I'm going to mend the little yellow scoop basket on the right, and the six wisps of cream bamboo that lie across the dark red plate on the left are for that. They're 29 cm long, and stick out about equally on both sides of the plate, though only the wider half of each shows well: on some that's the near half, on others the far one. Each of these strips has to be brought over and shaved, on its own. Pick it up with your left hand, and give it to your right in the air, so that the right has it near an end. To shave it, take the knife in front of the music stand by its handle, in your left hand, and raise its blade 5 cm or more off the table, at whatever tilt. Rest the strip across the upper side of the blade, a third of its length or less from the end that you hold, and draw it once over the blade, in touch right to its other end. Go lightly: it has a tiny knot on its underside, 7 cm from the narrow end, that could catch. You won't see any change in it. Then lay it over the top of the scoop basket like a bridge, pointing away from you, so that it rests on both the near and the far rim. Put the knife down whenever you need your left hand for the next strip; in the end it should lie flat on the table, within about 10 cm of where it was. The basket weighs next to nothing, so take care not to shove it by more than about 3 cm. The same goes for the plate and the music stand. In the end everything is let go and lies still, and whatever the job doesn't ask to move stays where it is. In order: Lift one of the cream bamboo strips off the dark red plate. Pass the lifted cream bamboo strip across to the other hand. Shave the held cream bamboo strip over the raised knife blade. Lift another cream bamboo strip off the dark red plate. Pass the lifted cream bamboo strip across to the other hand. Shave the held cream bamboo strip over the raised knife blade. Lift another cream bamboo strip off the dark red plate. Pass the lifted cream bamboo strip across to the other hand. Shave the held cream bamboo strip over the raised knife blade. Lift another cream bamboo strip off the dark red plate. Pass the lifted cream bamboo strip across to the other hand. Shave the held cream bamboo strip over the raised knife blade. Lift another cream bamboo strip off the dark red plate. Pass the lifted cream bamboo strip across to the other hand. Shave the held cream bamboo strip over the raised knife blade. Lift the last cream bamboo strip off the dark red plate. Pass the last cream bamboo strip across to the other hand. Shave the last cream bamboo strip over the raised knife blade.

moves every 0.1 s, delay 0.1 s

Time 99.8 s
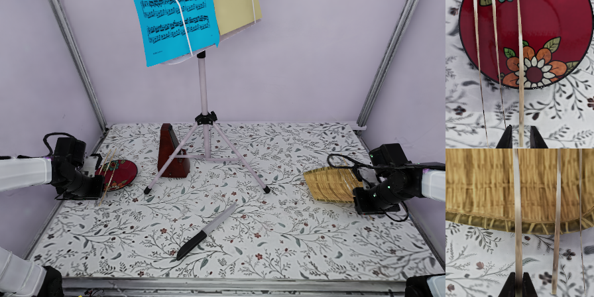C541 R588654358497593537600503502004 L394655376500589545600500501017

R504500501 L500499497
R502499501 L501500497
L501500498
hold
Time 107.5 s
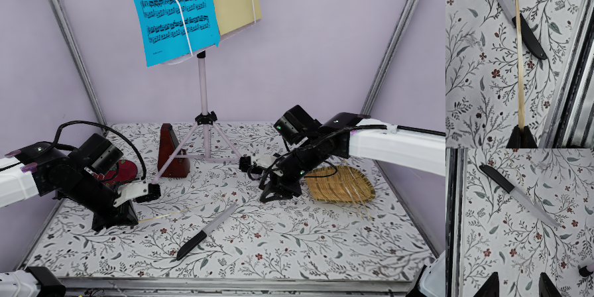C541 R514626349445583503503498600034 L439633335539592508524499403004

R472481485499477505500 L516488500501510497497
R479493486498484504500 L512489500501508497497
R484503486497490503500 L510490500501506497497
R482506488497492503500 L509490499500505497497
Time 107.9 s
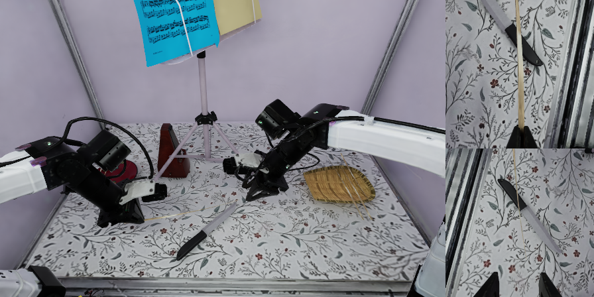C541 R505624347444582493483497599034 L442632335540591506515500401004

R484504491497494504500 L509490499500504497497
R485503495498495504500 L508490499500504497497
R486502496499496505500 L507491499500503498497
R487504496498496504500 L507491499500503498497
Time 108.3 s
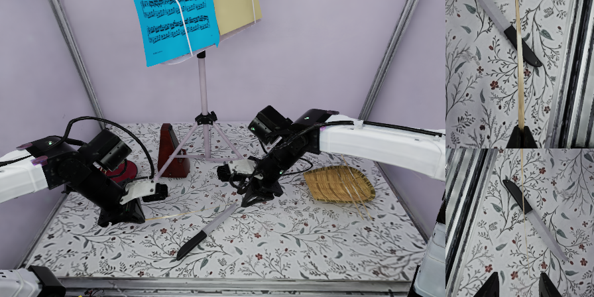C541 R502627345444583491481497598034 L443632335541591505514500401004

R487506495498497504500 L507491499500503498497
R489508495497497503500 L505493499500503498497
R490508495497498503500 L502497497
R489507495497498503500 L500500497
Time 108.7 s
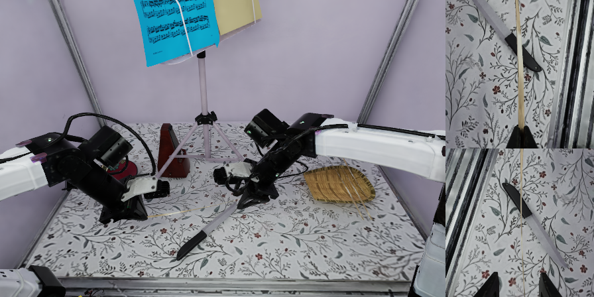C541 R500629345443582491479496598034 L445630335543590506512501401004

R491506495497498503500 L499500498
R493503496497498502500
R495502497497498502500
R496501497497499502500
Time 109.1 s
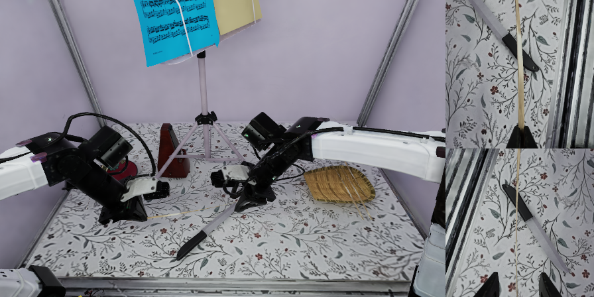C541 R499630345443582491479496598034 L445630335543590504511499401004

R496500497497499502500
R496500497497499502500
R497500496497498502500
R497500497497498502500
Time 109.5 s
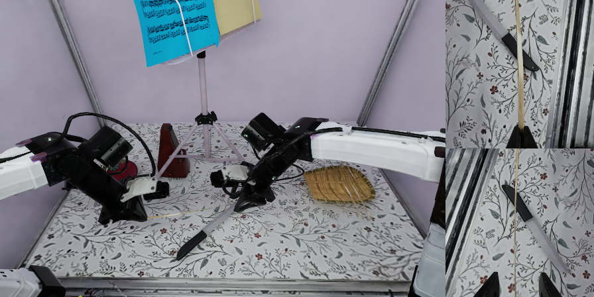C541 R498630345443581491479496598034 L445630335543590504511499401004

R498499497
R499498499
R499498500
R500498501
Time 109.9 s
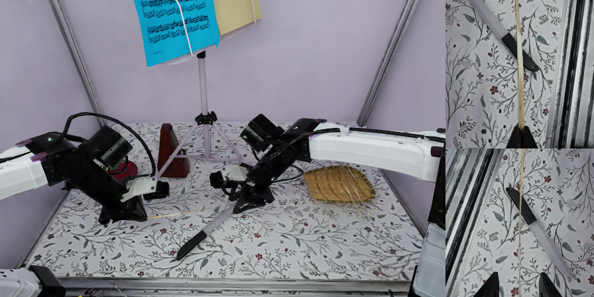C541 R497631344442580487477499597034 L445630335543590504511499401004

hold
hold
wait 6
R500499501501500500465
R500499501501500500465
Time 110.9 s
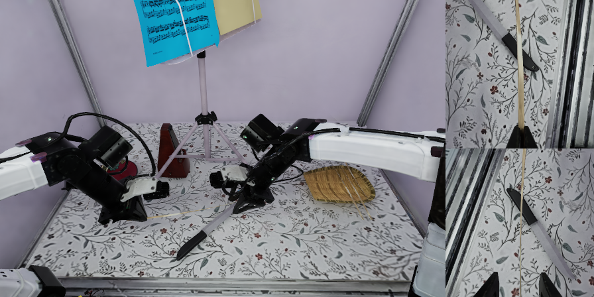C541 R497631343442580487477499597027 L445630335543590504511499401004

R500499501501500500481
hold
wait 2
L500500500500499500521
L500500500500499500521
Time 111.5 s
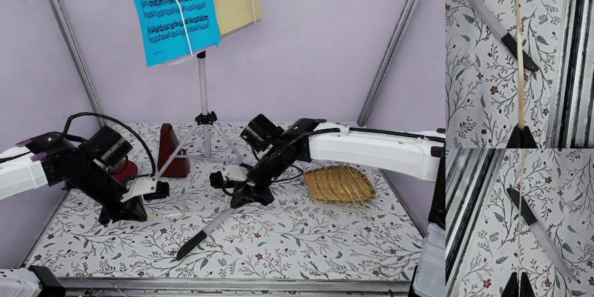C541 R497631343442580487477499597001 L445630335543590504511500401006

L500500500500499500518
hold
hold
hold
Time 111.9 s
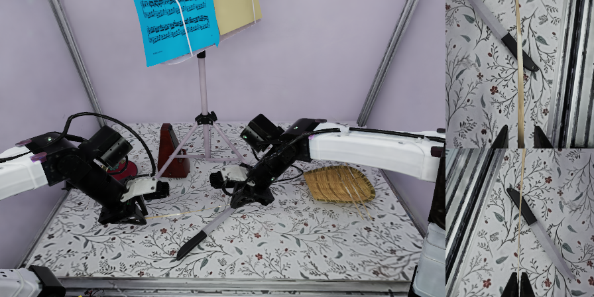C541 R497631343442580487477499597001 L445629335543590504511499401023

R507510503500504500499 L498496500
R514521506500507500499 L495491499
R517522510499514501499 L495491499
R520514516499521502499 L496493498
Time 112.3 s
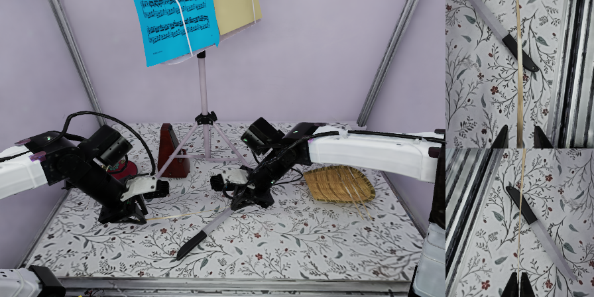C541 R500637343443581487479501598001 L445628335543590505511500401023

R514498522501524504499 L505507499500493500528
R511489524502525506499 L514518500500486499528
R509490521502524505499 L522527502501479497518
R511495519500524504499 L526533503501475497500
